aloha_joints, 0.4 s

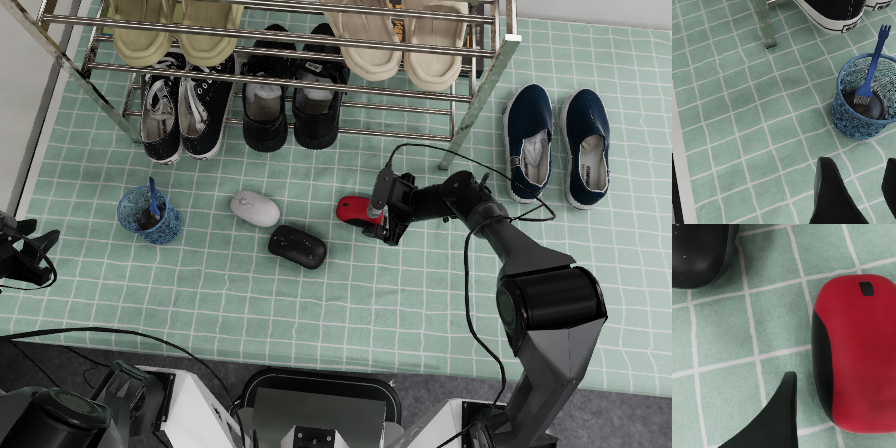R joints 15 121 -69 55 43 -105, 369 -75 23, 9 59 -81, 98 -19 -3, 78. L joints 66 69 -49 -44 71 101, 224 429 212, 66 -13 -74, -35 -92 -15, 30. Camera 75 -18 869, 30 2 -95, 10 -100 1
[1.158, 1.198, -0.851, -0.768, 1.232, 1.769, 0.30, 0.270, 2.106, -1.205, 0.967, 0.747, -1.839, 0.79]

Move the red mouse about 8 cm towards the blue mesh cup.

[1.158, 1.196, -0.851, -0.768, 1.232, 1.771, 0.30, 0.238, 2.057, -1.202, 0.914, 0.795, -1.804, 0.80]
